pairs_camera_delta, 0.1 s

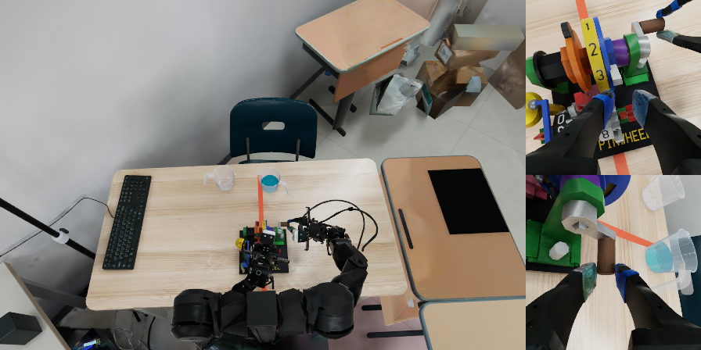R 101 191 1228, -78 -11 61, 0 -98 -18, 17. L 22 252 1148, 17 -26 95, 97 20 -12, 18. Camera 1242, -2 -50 -87

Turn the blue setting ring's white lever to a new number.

R: position x=+0 y=+3 z=+0 rotation rx=-0.3 ry=+0.0 rz=-0.1 grip=-14 | L: position x=-4 y=-15 z=-21 rotation rx=-1.2 ry=-0.2 rz=-0.8 grip=+32
